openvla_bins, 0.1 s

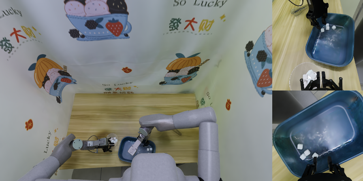R 43 362 1158, -9 62 78, -78 -53 33, 28. L -160 366 1140, 76 18 62, 11 91 -41, 5. Camera 1272, -2 -47 -88

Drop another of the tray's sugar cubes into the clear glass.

135 130 132 135 123 104 104 128 128 128 128 128 128 0
